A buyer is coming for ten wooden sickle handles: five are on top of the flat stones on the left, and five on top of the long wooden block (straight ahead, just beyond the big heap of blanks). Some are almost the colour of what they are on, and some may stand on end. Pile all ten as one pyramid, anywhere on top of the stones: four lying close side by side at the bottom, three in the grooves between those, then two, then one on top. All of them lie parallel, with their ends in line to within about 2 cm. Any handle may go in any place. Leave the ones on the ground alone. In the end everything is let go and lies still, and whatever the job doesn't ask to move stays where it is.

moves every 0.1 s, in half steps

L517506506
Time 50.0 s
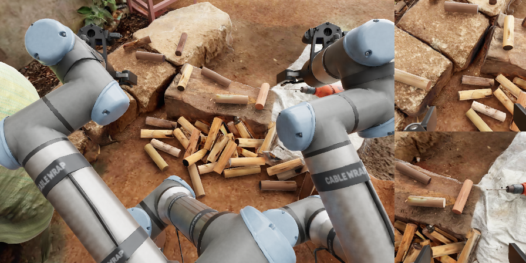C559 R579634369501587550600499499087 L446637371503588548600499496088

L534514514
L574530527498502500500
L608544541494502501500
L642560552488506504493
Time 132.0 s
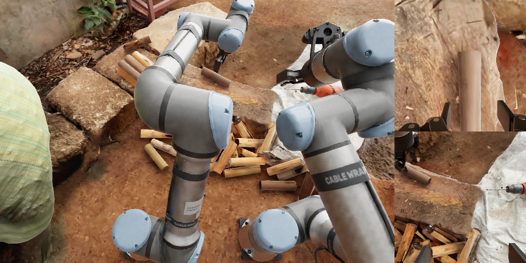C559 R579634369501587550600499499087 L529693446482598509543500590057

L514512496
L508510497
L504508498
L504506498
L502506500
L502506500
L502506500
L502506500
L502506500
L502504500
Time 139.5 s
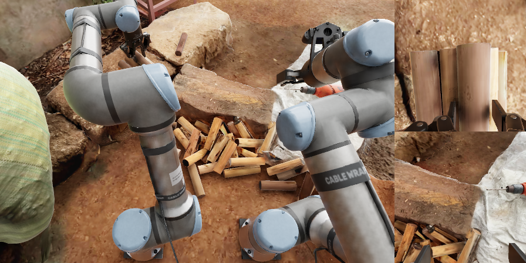C559 R579634369501587550600499499087 L441687454500600500572500569044

L500504498
L500504498
hold
hold
hold
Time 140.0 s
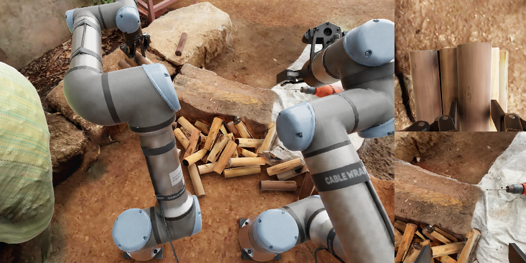C559 R579634369501587550600499499087 L441688454500600500572501570043

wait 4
L500480502
L500462502
L493430521500494500500
L485404542502486498500
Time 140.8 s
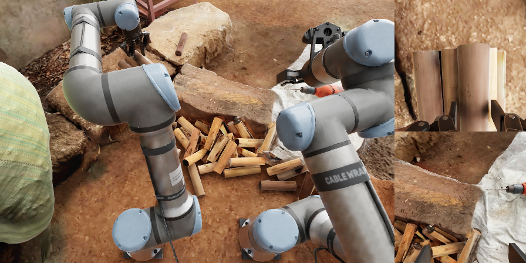C559 R579634369501587550600499499087 L441684455500600500572500570043

L477406570505462491507
L469420591508440487507
L465444605512422482513
L460466614513410478513
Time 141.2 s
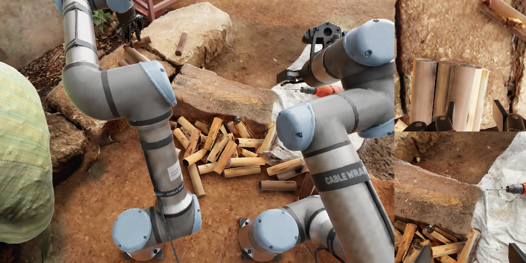C559 R579634369501587550600499499087 L437673465504600504555495583049

L459494618515404478510
L459516618515400476507
L460538614515400476500
L460556612515398476500
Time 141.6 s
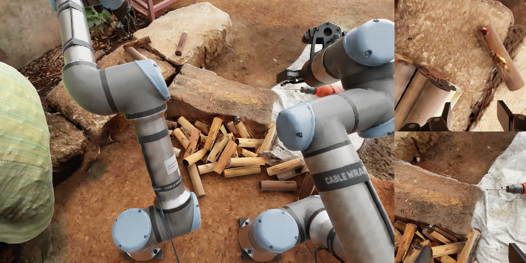C559 R579634369501587550600499499087 L433674478510599513516485598057

L462572610515404478500
L462586610513408478500
L470588595510432485500
L478586579507452489500
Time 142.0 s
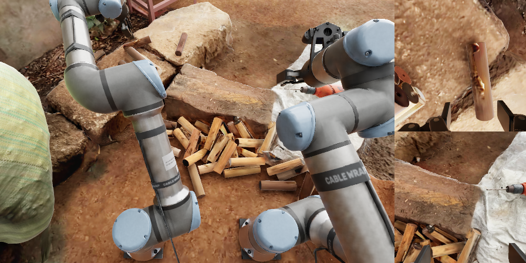C559 R579634369501587550600499499087 L428683491511597523478480596057

L487566554503472494500
L492546533501486496500
L496528519502494498500
L499516508
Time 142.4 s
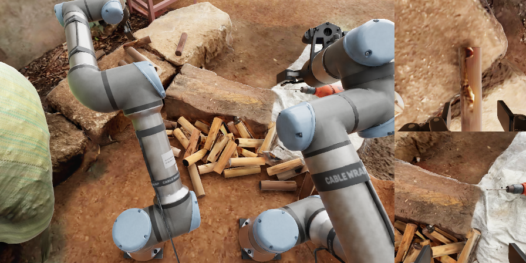C559 R579634369501587550600499499087 L427689496511596525470479593057

L501510504
L500508502
L500506500
L500504500
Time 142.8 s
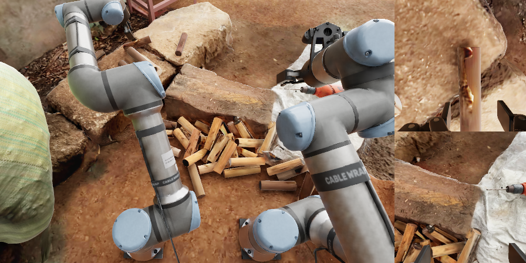C559 R579634369501587550600499499087 L427689496512596526470479593057

L500504500
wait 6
L502518504
L505534507
L507550511
L510562513498502500500
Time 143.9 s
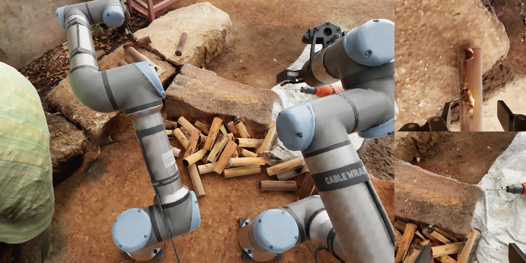C559 R579634369501587550600499499087 L427693497512596525469479593057

L512564515
L510564515
L510556513
L507548511
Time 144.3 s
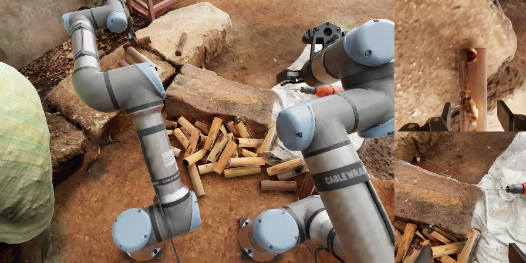C559 R579634369501587550600499499087 L428700499512596525470480593057

L507536507
L505526505
L504518503
L502512504
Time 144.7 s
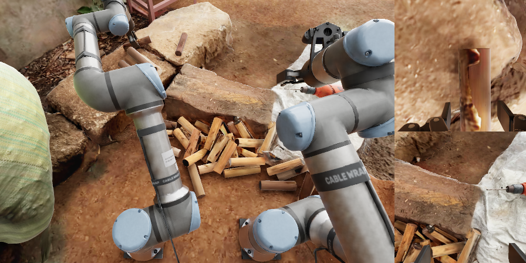C559 R579634369501587550600499499087 L429704500512596525470480593057

L502506502500500500460
L502504502500500500460
L502502502500500500460
hold
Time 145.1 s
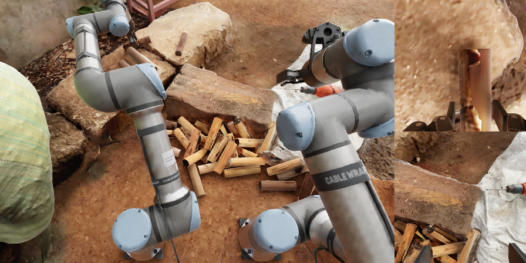C559 R579634369501587550600499499087 L429705500512596525470480593041

L502500502500500500460
L502500500500500500465
L502500500500500500465
L502480500500500500465
